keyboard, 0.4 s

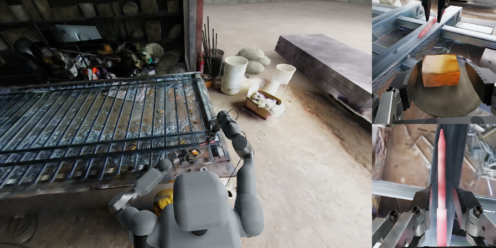R 156 1057 800, -33 94 -9, -26 0 96, 26. L 39 1061 699, 72 38 58, 63 -1 -77, 57. Camera 1153, -2 71 70, 100 3 0

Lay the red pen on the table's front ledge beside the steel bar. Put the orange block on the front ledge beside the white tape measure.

R> a1 x26 L> a2 r1 w1 x29
